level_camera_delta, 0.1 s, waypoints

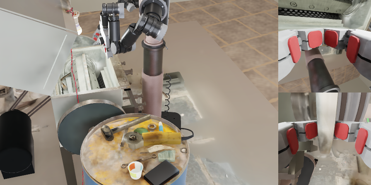R -355 1358 2373, -55 82 -15, -26 1 97, 15. L -206 1201 1970, -2 94 35, -29 -34 90, 0. Base. Head 24 60. Camera 1378, 0 61 79, 100 0 0

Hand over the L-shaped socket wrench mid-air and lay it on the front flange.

R496495499500501499499 L500499501500500500500 B500500500 E496500
